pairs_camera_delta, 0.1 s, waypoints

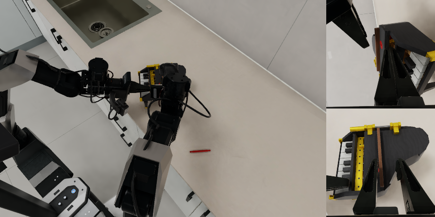R 12 -97 772, -8 -58 81, 100 -3 7, 22. L -56 -69 785, 95 4 29, -27 53 80, 0. Camera 750, -1 -52 -85

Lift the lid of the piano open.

R: position x=-9 y=-1 z=+3 rotation rx=+2.5 ry=+0.5 rz=-3.3 grip=+1 | L: position x=+0 y=+1 z=+0 rotation rx=+0.2 ry=+0.3 rz=-0.1
